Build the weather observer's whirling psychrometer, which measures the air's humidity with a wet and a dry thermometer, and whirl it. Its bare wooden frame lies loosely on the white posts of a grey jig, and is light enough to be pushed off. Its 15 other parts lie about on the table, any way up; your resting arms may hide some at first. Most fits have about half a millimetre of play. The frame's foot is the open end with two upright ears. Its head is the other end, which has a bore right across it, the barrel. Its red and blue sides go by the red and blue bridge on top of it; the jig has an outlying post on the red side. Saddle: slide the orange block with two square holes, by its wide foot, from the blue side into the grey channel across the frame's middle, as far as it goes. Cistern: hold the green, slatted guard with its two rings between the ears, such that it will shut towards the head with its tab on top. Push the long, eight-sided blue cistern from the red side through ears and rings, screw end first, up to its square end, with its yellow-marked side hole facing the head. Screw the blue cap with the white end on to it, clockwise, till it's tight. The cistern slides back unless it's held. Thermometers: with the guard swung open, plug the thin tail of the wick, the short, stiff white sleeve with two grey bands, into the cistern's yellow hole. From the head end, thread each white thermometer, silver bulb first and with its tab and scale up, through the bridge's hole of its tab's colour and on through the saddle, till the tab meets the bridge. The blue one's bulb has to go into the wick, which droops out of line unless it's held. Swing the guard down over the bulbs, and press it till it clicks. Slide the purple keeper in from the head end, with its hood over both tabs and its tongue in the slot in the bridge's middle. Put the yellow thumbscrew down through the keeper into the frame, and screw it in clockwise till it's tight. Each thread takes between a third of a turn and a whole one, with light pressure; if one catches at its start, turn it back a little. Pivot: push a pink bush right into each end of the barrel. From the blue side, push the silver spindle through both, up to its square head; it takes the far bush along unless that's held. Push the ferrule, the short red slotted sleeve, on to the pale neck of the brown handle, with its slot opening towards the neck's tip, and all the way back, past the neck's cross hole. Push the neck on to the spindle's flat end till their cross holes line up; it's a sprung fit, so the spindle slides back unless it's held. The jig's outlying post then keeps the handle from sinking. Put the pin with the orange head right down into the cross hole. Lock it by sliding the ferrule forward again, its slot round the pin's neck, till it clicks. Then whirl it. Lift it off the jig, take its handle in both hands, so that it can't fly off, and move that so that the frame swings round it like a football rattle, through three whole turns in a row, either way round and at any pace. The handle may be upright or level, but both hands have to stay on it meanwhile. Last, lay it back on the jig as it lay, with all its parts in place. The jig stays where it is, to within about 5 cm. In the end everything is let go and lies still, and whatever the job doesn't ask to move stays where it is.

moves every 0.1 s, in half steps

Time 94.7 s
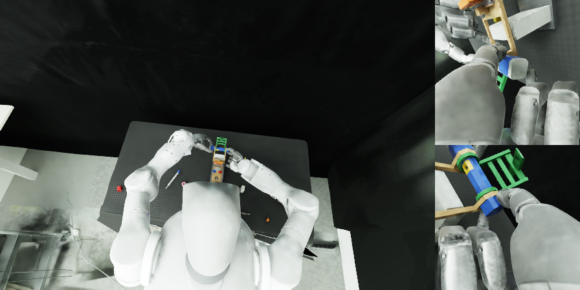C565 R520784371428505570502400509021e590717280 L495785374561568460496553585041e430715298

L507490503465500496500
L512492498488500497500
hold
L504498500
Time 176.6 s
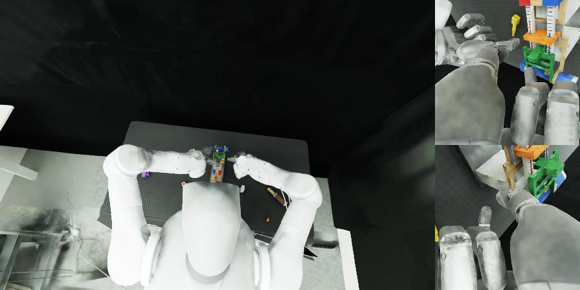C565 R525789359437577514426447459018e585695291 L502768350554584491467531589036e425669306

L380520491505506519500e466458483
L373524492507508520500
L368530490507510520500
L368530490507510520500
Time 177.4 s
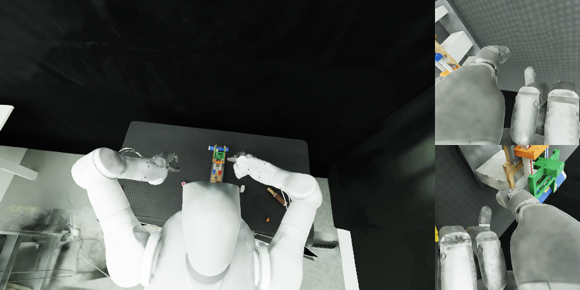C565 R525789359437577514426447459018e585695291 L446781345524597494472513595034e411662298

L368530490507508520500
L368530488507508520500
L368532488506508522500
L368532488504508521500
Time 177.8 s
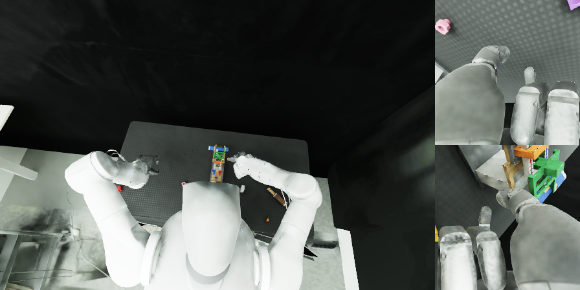C565 R525789359437577514426447459018e585695291 L421787344510599498476505597034e406664296

L394526490504508517500
L415520490503506512500
L457510495501504507500
L489504495
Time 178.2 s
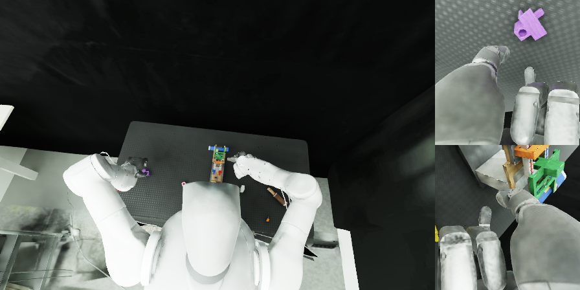C565 R525789359437577514426447459018e585695291 L403791342500600500480501598034e403668295

hold
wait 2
L496522498500498500500
L494546498
L493552495500498500500
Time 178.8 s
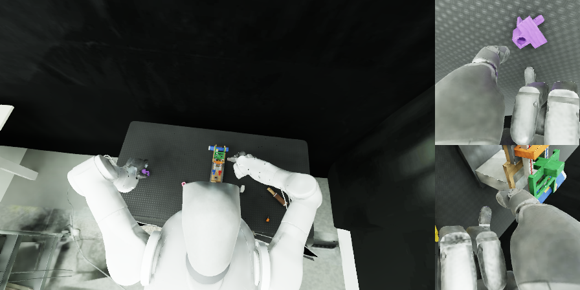C565 R525789359437577514426447459018e585695291 L402797342500600500480500598034e403673296

L495550496
L499540497
L502530496e490530493
L501522498e487522490
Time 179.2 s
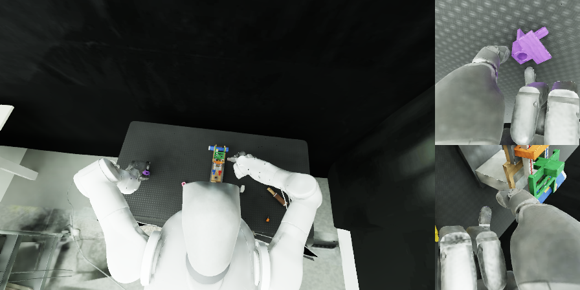C565 R525789359437577514426447459018e585695291 L403804341501600500480500598034e403680297

L495518496
L501514498
L500510500
L500506500
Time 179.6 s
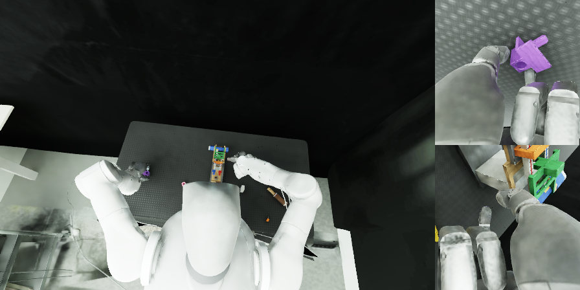C565 R525789359437577514426447459018e585695291 L402807341500600500479500598034e403683296

hold
hold
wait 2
L501500503500500500490
L503502503500500500490
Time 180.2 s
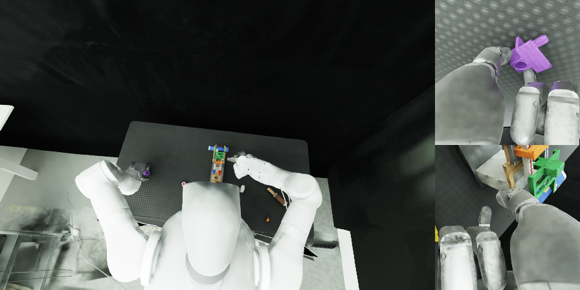C565 R525789359437577514426447459018e585695291 L402807341501600500479500598025e403683296

L504502502500500500493
hold
L499500502500498500480
L499500502500498500481e492502494
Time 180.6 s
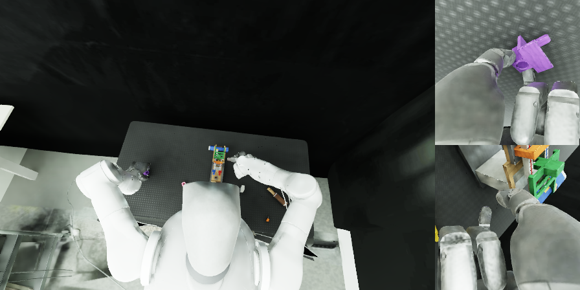C565 R525789359437577514426447459018e585695291 L403807342501600500479500598017e403683296

L500500500500500500485
L498500499500500500485
L500500500500500500485
hold
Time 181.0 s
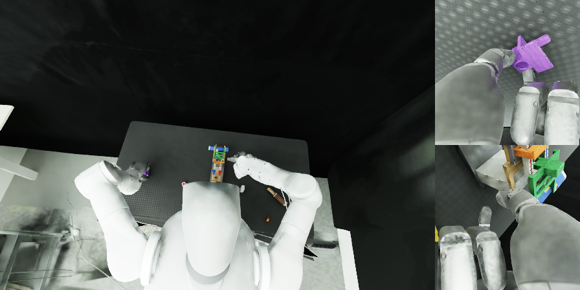C565 R525789359437577514426447459018e585695291 L403808341501600500479500598017e402684296

hold
hold
hold
hold
R498494495493504506500 L500476500
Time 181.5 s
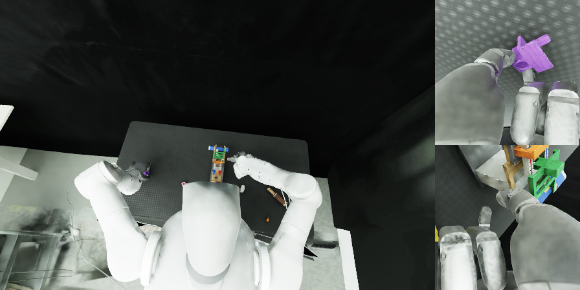C565 R525789359437576513426445460018e585695291 L403807341501600500479500598017e402682296

R495488491487508514500 L500452500
R495480487480512522500 L528438501503514499490
R493476482473516528500e510476498 L556434496503528499490
R490470478466518535500e510472498 L581438493503540499490
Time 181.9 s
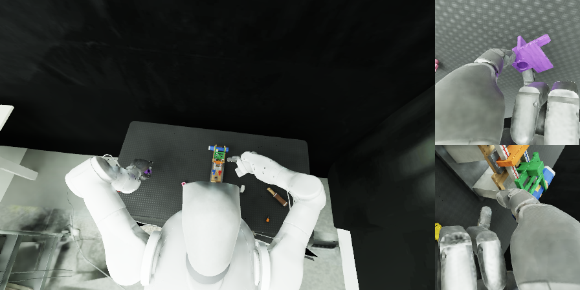C565 R523785355424565507435427479018e588693289 L411794340501600500494500600017e403671295

R484462480464520539500 L595446492502546501490e518450503
R489464476461522540500 L600454490502550501490e520458504
R488466473459522541500 L599460487501548498490
R491472479468518534500e505484498 L601464486501550498490
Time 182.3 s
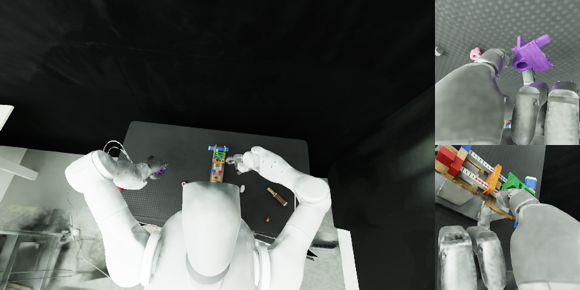C565 R520777350409541505459409512018e592692287 L432785337501600500530499596017e408662297

R493476486476514525500 L603464487503552499490
R496488494488506512500 L603468487501552498490
L603470487500550500490e533480510
Re485474511 L604474485502550501490e535484510
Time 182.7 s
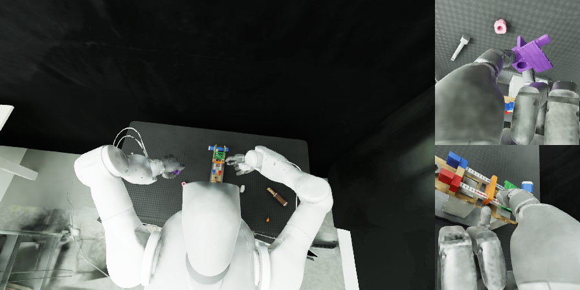C565 R519775349406534506468408521018e592690287 L454779334502600501563498578017e417657300

Re480468516 L604476485501552498490
R498494504 L605478483500552500490
L602480485502552501490
R504502502 L602484485500552500490
